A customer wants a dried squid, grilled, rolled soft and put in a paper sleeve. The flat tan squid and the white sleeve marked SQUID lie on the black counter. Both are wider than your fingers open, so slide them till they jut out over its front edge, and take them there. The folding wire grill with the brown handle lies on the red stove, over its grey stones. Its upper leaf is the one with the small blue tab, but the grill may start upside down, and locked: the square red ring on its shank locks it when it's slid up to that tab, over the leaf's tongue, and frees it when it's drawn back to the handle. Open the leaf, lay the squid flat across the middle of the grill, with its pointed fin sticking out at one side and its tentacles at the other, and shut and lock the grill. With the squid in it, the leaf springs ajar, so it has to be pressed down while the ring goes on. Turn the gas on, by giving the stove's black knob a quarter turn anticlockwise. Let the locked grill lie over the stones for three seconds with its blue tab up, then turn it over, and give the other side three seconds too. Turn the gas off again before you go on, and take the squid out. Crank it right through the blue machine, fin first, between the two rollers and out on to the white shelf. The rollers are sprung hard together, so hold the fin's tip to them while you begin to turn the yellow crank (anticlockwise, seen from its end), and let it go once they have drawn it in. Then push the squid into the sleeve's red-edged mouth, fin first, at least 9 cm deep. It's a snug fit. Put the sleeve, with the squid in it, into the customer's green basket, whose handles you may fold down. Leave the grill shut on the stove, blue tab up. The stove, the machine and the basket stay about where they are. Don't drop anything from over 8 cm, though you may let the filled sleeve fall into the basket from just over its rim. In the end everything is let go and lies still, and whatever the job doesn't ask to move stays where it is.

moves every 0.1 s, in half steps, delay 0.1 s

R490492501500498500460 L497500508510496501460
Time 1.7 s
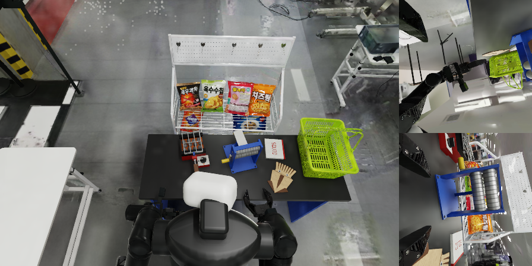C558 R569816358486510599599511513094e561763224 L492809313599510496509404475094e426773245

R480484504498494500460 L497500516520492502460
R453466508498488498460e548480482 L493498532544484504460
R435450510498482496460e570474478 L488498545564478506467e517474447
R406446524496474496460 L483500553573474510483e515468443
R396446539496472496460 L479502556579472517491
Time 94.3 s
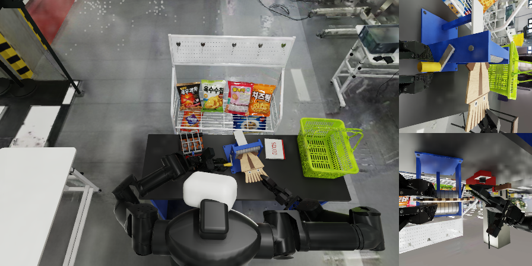C558 R573789361434503575498400503014e635710277 L535804381583552520524500403020e411761320

R494500524 L501452486
R496500524 L498450496
R496500524 L495450510e503496506
R494498524 L494452518e505496510
R497498516 L493458530
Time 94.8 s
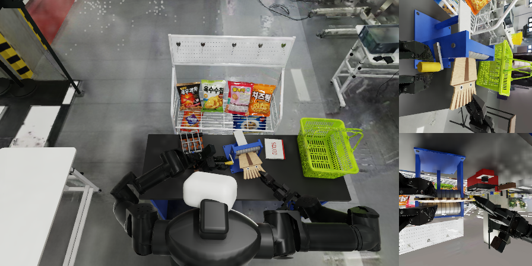C558 R571789367434503575498400503015e635713277 L535792380583552519523499403020e411759322

R499498506 L491460539
R509500491 L488468551
R518500479 L487476559
R536510473492504503540 L485490561
R548514474485508507540 L483502561
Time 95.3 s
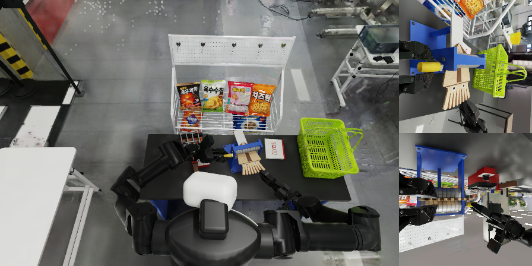C558 R575788365435502576501400503023e635712278 L533785390584551519522499402020e412756326

R549526518471516512540 L485520553
R541536560458524516530 L486530549
R535526581462528523519 L487542537
R535524583462530525510 L489548529
R535526583464532527500 L492556517e517520491
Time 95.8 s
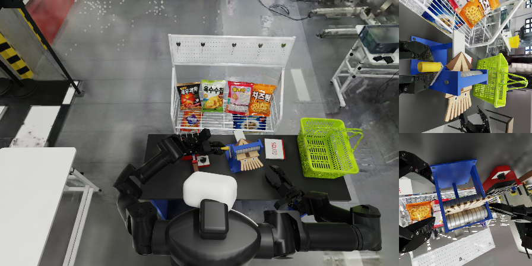C558 R586797378451521585522409535069e635713278 L530791401584551520523501403020e415755328

R535522585465534529500 L493560509e515524487
R533526583467536529500 L496560496
R535524585467538529500 L499560486
R531524585467538529500 L502558472
R529520587469538529500 L505554462
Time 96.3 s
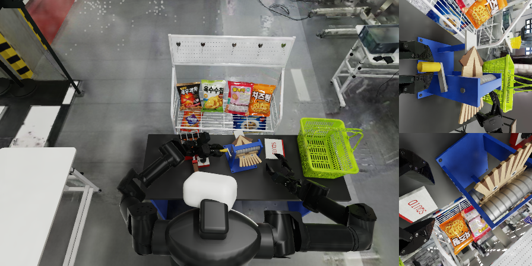C558 R596806399474541587559435548070e633722281 L530803401584551521524501403020e417760326

R527520587471540532500 L508542455
R531520587473540530500 L508534451
R530520589473540530500e466580543 L511520447
R534522591475540530500e455582558 L511512443
R534520591479542530500 L511498445
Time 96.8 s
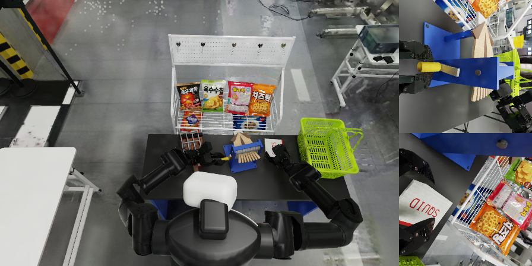C558 R604815420491560579588468535070e625737292 L533809391583552521524501403020e416763320

R534524589478542526500 L511488447
R530526589480540524500 L510476455e492510479
R528528591484540525500 L508468459e494508481
R525528577486538523500 L505462470
R522526566486534519500 L504456476
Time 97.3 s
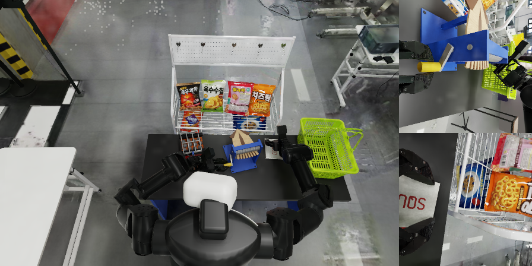C558 R612824440502573568600493504070e609747315 L535803380583552521524500403020e414764317

R518516546491522513500 L501452488
R510510527495514508500 L498450498
R509508509498508502500 L495450512
R500504502 L494452520
L491458533
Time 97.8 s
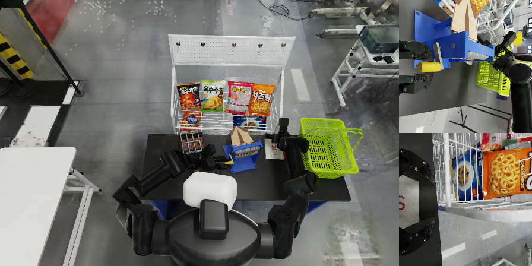C558 R614826447505576564600500492070e598744328 L535792380583552519523499403020e413762320

L490460541
L488470549
L487478555
L487492553e513496513
L490500549e513500509
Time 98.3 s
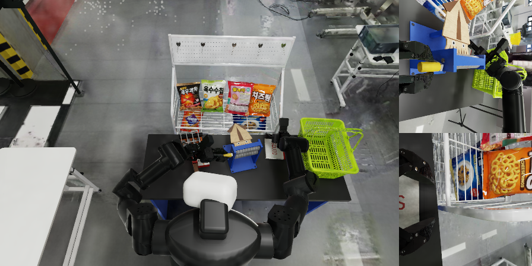C558 R614826447505576564600500492070e598744328 L532785391584552519522500403020e414759325

L493508536
L494510528
L496510520
L497510514
L499508510
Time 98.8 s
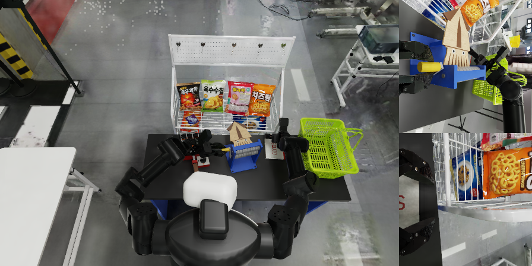C558 R614826447505576564600500492070e598744328 L531787397583551520523500403020e416758327

L499508506
L500506504
hold
hold
hold
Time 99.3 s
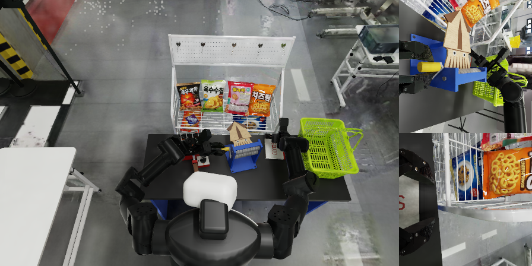C558 R614826447505576564600500492070e598745328 L531787398583551520523500403020e416758327

R500510500 L500502500500500500520
R498520500 L500502500500500500520
R496522498 L500502500500498500518
R498518500 L500502500500498500509
R501510494498500502500 L488496495
R499502490496500502500 L476490494
